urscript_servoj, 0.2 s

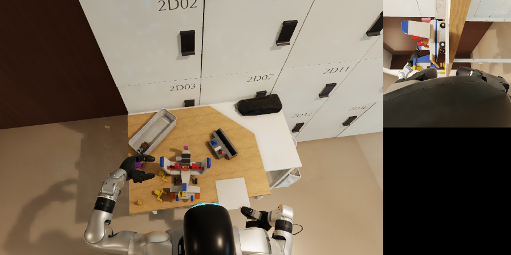R joints 12 -35 -15 10 45 92 18, 143 -186 19, 59 80 -2, 0 -3 -100, 28, tips -29 66 130, -29 100 126, -56 43 54. L joints -30 81 -32 -1 -78 40 -10, 295 169 202, -2 -99 -15, 87 6 -49, 74, tips 11 41 131, 9 126 134, 43 42 58. Camera -32 39 1115, 47 -3 -88, -7 -100 0
servoj([0.2085, -0.6073, -0.2678, 0.1672, 0.7887, 1.6011, 0.3055]) # right
rq_move(181) # right
set_thumb([-0.029, 0.066, 0.130]) # right
set_index([-0.029, 0.100, 0.126]) # right
set_middle([-0.056, 0.043, 0.054]) # right
servoj([-0.5224, 1.4050, -0.5526, -0.0163, -1.3674, 0.6976, -0.1769]) # left
rq_move(55) # left
set_thumb([0.011, 0.041, 0.131]) # left
set_index([0.009, 0.126, 0.134]) # left
set_middle([0.043, 0.042, 0.058]) # left

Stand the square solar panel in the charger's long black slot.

servoj([0.1838, -0.5940, -0.2731, 0.1941, 1.0235, 1.6041, 0.0670]) # right
rq_move(165) # right
set_index([-0.028, 0.099, 0.125]) # right
rq_move(43) # left
set_thumb([0.011, 0.042, 0.131]) # left
set_index([0.009, 0.125, 0.134]) # left
